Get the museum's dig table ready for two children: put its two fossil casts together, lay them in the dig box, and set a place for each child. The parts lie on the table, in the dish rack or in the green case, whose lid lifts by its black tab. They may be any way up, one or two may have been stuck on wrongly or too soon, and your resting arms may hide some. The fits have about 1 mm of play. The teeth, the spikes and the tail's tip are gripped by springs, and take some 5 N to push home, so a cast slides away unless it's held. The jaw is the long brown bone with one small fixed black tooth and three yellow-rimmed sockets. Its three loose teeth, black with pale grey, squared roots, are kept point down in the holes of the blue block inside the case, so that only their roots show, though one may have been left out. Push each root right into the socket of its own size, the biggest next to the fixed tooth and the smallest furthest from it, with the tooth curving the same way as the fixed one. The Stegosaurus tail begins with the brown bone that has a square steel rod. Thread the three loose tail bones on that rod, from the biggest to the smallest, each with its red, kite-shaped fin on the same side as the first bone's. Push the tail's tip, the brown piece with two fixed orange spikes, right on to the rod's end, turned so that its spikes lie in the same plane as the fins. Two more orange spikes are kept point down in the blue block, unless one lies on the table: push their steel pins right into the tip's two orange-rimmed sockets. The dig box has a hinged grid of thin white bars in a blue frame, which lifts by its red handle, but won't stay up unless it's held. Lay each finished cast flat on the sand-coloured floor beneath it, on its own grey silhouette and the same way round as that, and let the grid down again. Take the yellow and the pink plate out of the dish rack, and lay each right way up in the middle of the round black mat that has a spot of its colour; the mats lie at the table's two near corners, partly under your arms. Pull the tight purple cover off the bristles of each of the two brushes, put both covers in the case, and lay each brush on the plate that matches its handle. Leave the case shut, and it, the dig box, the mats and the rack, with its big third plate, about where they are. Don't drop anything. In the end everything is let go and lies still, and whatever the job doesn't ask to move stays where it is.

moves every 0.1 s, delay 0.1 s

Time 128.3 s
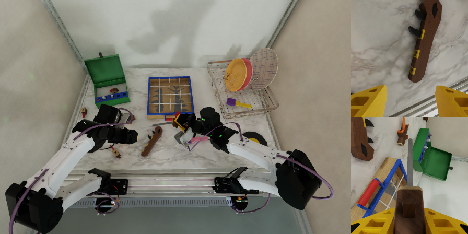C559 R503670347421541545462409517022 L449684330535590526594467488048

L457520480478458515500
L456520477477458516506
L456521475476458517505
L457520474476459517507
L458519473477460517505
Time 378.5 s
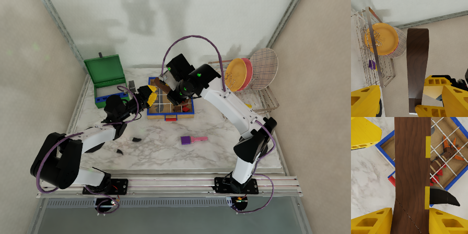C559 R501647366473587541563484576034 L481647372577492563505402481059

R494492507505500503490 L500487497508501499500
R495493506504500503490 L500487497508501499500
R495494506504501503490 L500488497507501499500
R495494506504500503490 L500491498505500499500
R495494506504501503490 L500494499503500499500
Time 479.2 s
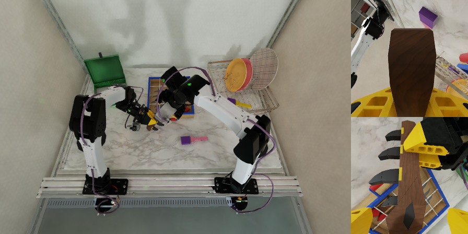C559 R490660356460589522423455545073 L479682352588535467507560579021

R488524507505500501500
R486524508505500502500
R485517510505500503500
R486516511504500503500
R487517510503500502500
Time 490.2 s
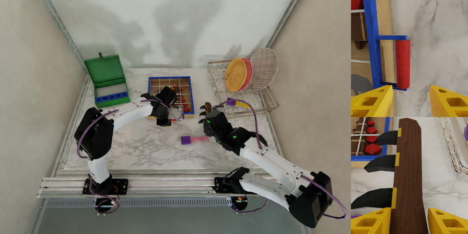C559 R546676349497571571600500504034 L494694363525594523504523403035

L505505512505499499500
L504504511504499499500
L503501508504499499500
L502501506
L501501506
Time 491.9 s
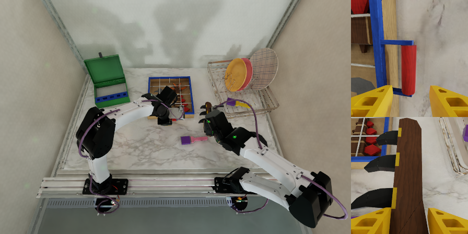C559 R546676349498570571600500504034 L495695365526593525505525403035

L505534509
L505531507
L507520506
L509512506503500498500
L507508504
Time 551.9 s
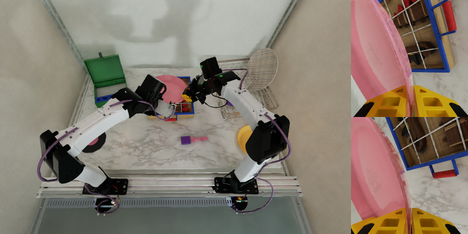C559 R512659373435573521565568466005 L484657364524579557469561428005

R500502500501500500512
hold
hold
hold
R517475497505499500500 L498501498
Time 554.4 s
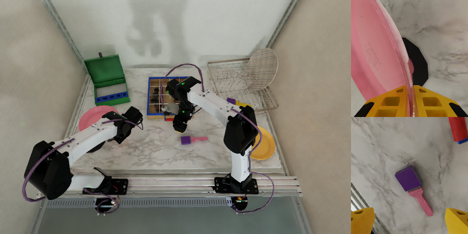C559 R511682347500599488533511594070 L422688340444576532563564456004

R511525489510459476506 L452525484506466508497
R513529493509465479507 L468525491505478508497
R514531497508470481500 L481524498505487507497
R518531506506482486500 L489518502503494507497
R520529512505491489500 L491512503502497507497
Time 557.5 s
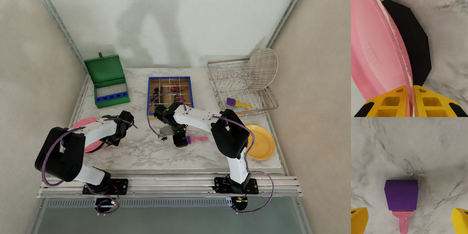C559 R511702342522597506486497599081 L409704336434573514572568484004

R511500494498501494500 L494524496502500503497
R511500495498501494500 L496519500503500502497
R511500495498501494500 L496512499503499502497
R511500495498501494500 L496508497502499502497
R511500494498501494500 L497507495
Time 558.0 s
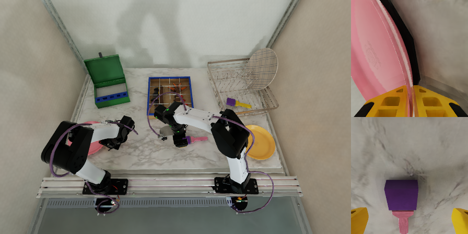C559 R511702342522597506486497599081 L408710336432571515570570485004

R511500494498501494500 L497507493
R511500495498501494500 L501505497499500499497
R511500495498501494500 L504504500500500497497
R511500495498501494500 L504504500500500497497
R511499495499501495500 L503504500500500497497
R511499495499501495500 L503504500500500497497
R511499495499501495500 L503504500500500497497
R510499495499501495500 L503504500500500497497
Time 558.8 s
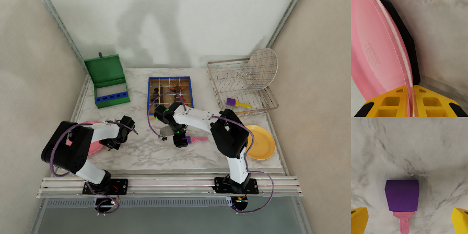C559 R511703342522597505486498599081 L408711336432571516570570485004

R510498496499500495500 L503504500500500497497
R510498496499500495500 L503504500500500497497
R510498496499500495500 L503504500500500497497
R510498495499500495500 L503504500500500497497
R509498495499500495500 L503504500501500497497
R510498495499500495500 L503504500501500497497
R510498495499500495500 L503504499500500497497
R510498495498500495500 L503504499500500497497
R510498495498500495500 L503504499500500497497
R510498495499500495500 L503504499500499497522
R510498496499500495500 L503504499500499497522
R510498496499500495500 L503503499500500497516
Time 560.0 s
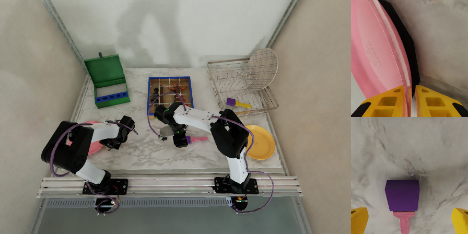C559 R511703342522597505487497599081 L408711337432572516570570485016

R510498495499500495500 L502503498
R510498495499500495500 L502503498
R510498495499500495500 L501502497
R516506493498501491500 L501502497
R522513490497501486500 L501502497
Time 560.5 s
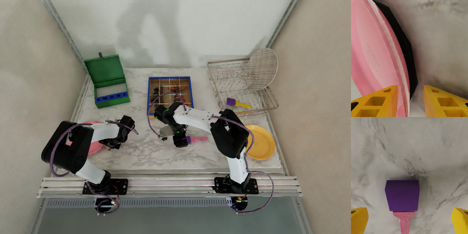C559 R511703342523597505487498599081 L408711337433572517571569485024

R518520495498502489500 L501502497
R512522502501502493500 L501502497
R509519506502501496500 L501502497
R506517511504500499500 L501502497
R505512511504500499500 L501502497
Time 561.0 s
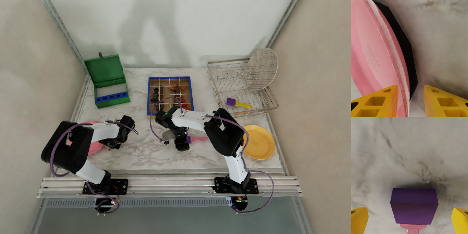C559 R515710339530595501489502599081 L408711337433572517571569485024

R504507509503500499500 L501502497
R504502509503499499500 L501502497
R504501508503499499500 L501502497
R501501504502499500500 L501502497
R497500499501500501500 L501502497
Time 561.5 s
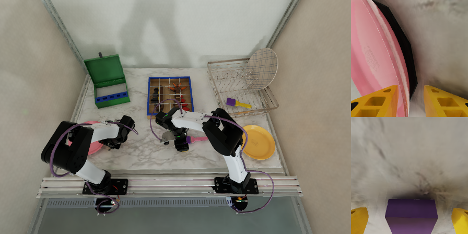C559 R515712340529596502488501599081 L408711337433572517571569485024

R497500499 L500502497
L500502497
L500502497
L500502497
L500502497
L500502497
L500502497
L500502497
L500502497
L500502497
L500501497
L499501497
L499501497
R500500500500500500465 L499501498
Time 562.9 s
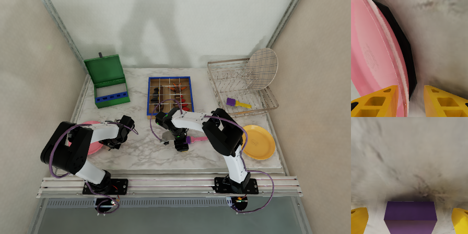C559 R514713340529596503489501599081 L409711337434573517571568486024

R500500500500500500465 L499501498
R500500500500500500460 L499501498
R500500501500500500460 L499501498
R500500500500500500461 L499501498
R500500500500500500461 L499501498
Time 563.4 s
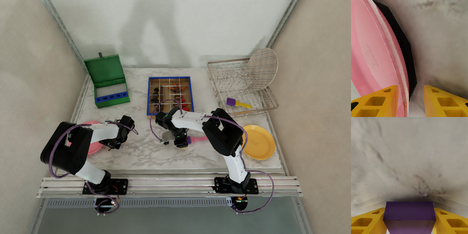C559 R514713340529596503489501599040 L409711337434573517571568486024

R500500500500500500461 L499501498
L499501498
L499501498
L499501498
L500501498
L499501498
L499501498
L499501498
L500501498
L499501498
L499501498
L500501498
L499501498
L499501498
R501477503501502501490 L502491498501500503510
R502454505501504503490 L504481499503501505510
R503449506499511502490 L509474497502500505514
R503449507497518501490 L513469497502500504509
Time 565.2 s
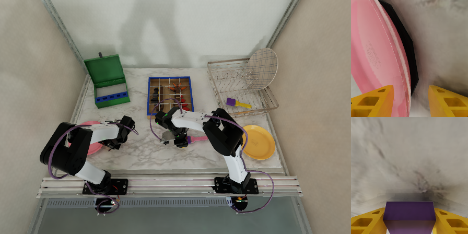C559 R514710340528596503490500599040 L409710336433572517571569485035

R505460507494528502490 L520460498503500501505
R510470505491535501490 L528455499504501498500
R510477504488541501490 L535453500505508494500
R507482503487543501490 L538455500505513491500
R504484502487544502490 L540457501507517489505
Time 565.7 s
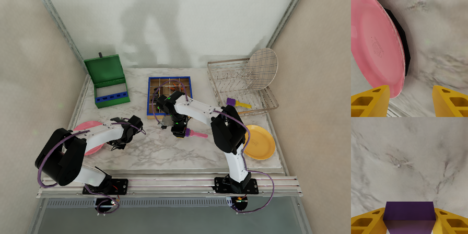C559 R512696347520598493524501597040 L421700334439576523574565481041

R502483502487545503490 L543458504509518487505
R500481503487546504490 L549458511512520484505
R499481504487546504490 L554457516515520482500
R498481505487546505490 L554455515515521482500
R497481505487546505490 L555454515515521481500
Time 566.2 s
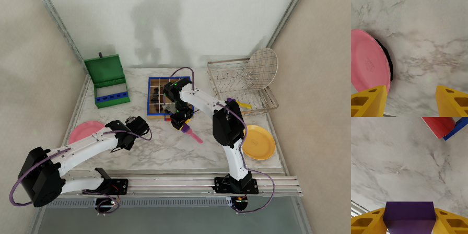C559 R511691352505598478570512571040 L438689334464583542580551468047

R493476512490546509490 L555452514515522481500
R488470518493545512490 L557450515516522480500
R489471519493545512490 L559448514517522479506
R489471519493545512490 L560446514517522478506
R491474517492545512490 L560443514518522477505
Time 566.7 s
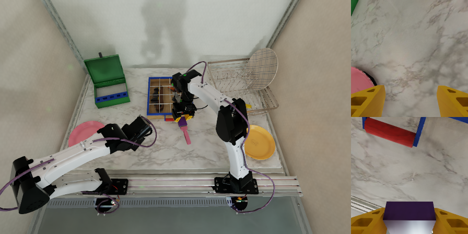C559 R510686357484595473595523524040 L455679334494583555577539450051

R491474517493545512490 L561440514518522476500
R491471519494545512490 L563438513519523475500
R491467521495545513490 L564435512519523474500
R490465523497544513490 L560452518517520478500
R490465524497544513490 L556469524514517481500
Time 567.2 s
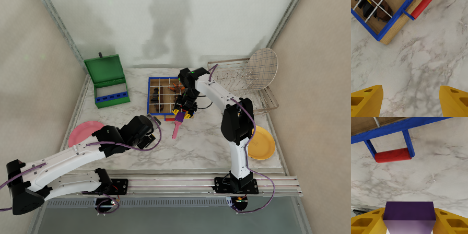C559 R508682362465591479591528470040 L473670335526576559569529433054

R491466523498539513490 L547480528512511485500
R492468522499534512490 L538491530510507489500
R494472518500526511490 L527490526510503491500
R496475516501519509490 L521484523510501491500
R497478512503511508490 L517478519509500491500
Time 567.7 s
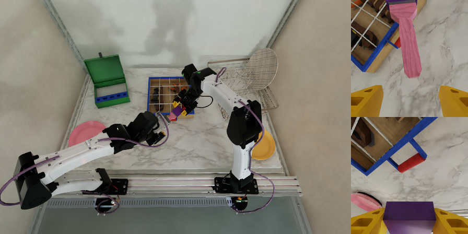C559 R506677366454589491570529435040 L484673340539572557562526426054

R498479510505505508490 L514477517508498491500
R501488504502502503490 L509474516508497493500
R502496498499502499490 L507471517509497495500
R502496498 L506471517509497495500
R503495500 L507471516509497495500
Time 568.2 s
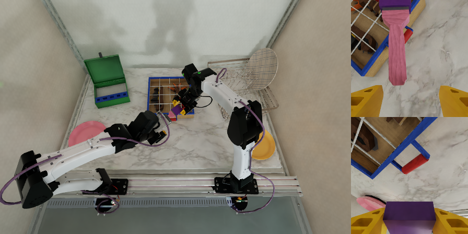C559 R506677367454588493566529430040 L485673341540571558562525426054

R504495501 L508471515509497495500
R504495501 L508471515509498495500
R504495501 L508471515509497495500
R504495501 L508471515509497495500
R503495501 L508471515509497495500
R503495500 L508471515509497495500
R501495500 L508471515509497495500
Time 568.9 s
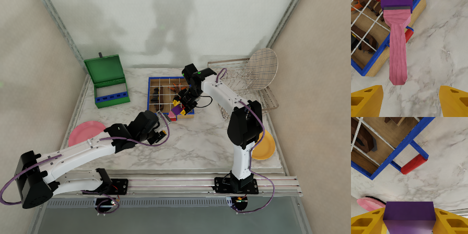C559 R506678367454588492565528429040 L485672341540571558562525426054

R501495501 L507475513508498496500
R501495501 L505483510506498497500
R501495501 L503491507504499498500
R501495501 L503494505503499498500
R501495501 L503493505503500498500
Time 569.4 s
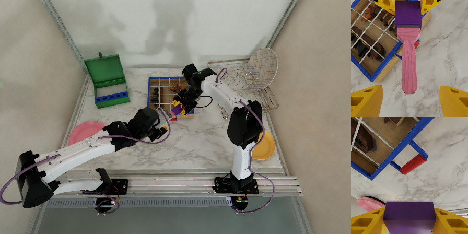C559 R506678367454589492565528429040 L486667344541567562564527428054

R501495501 L503493504503500498500
R500495500 L503493504503500498500
R500495501 L503493504503499497500
R500495501 L503493504502499497500
R500495501 L503493504502499497500
R500495501 L503493504502499497500
R500495501 L503493504502499497500
R499495501 L503493504502499497500
R499496501 L507500510499496500500
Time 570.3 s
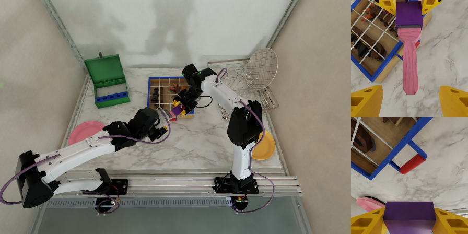C559 R506678366454589492565527429040 L486667344541567562564528428054

R499497501 L510507515496493503500
R499497501 L515510518496495501500
R499497501 L516512515498499499500
R499497501 L509519510498501499500
R499497501 L506524508498501500500
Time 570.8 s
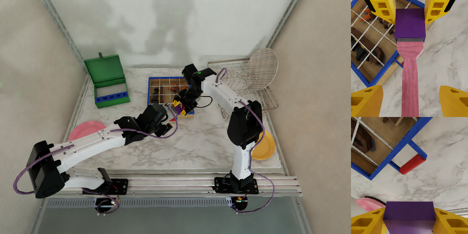C559 R506678366454589492565527429040 L491669350537569562566528430054

R499497501 L503521503497501500500
R500498501 L501519498496501500500
L499516495496501500500
L498515495497502501500
L497511496497501502500
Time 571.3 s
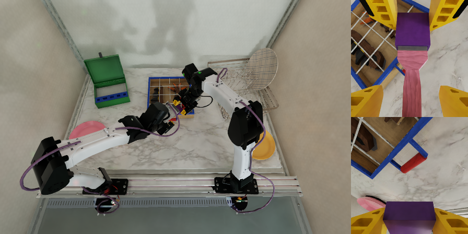C559 R507677366454588493565528429040 L493671353537568564567528431054

L496507497498500503500
L496507497497500503500
L496508497497500502500
L496508497497500502500
L496508497497501503500
L496508497497501503500
L496508497497501503500
L496508496497501502500
L497508496497501502500
L497508496497501502500
L497508496497501503500
L497508496497501502500
L496508496497501502500
L497508496497501503500
L497511491494501504500
L497514485490502505500
L497514486491503506500
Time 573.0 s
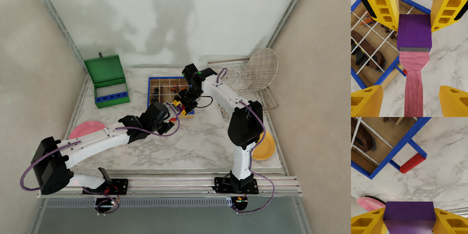C559 R507677366454589492565528429040 L493671353537568563567528431054

L496513487492503506500
L496513488493502505500
L497513489493502504500
L498507494496501502500
L499503499499500501500
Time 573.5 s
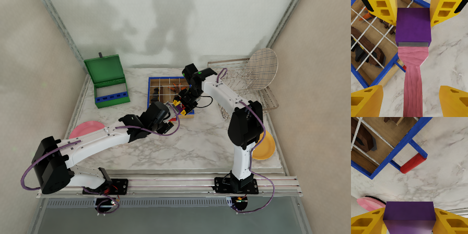C559 R507677366454589493565528429040 L492672352535570562566528431054

L499503499
L499503498
L500503498
L500503498
L500503497
L500503497
L500503497
L500503498
L500503498
L500503498
L500503497
L500503497
L500503498
L500501499499500500469
L500499500500500500469
L501499499500500500460
L501500499500500500476
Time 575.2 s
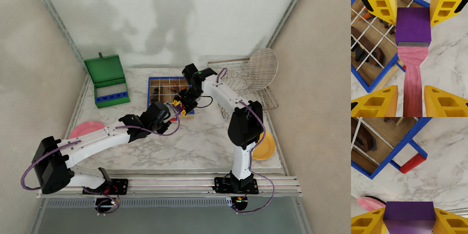C559 R507677366454589493565528429040 L492672352535570562566528431018

L500500500500500500490
hold
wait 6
L500501499500500500540
L500501499500500500540
L500501500500500500540
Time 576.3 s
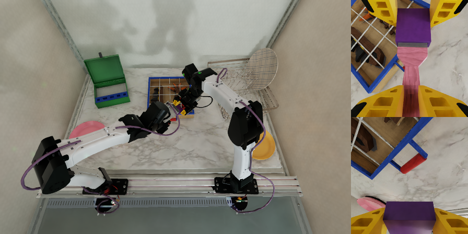C559 R507677366454589493565528429040 L492671352535570562566528431038

L499501500500500500520
L499501500500500500512
hold
hold
hold
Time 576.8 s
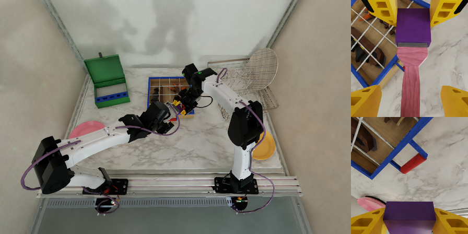C559 R507677366454589493565528429040 L492671352535570562566528431057

hold
L496494491
L492488483498499500500
L488484480
L486481478
L485480480
L485481481
L487487485499500503500
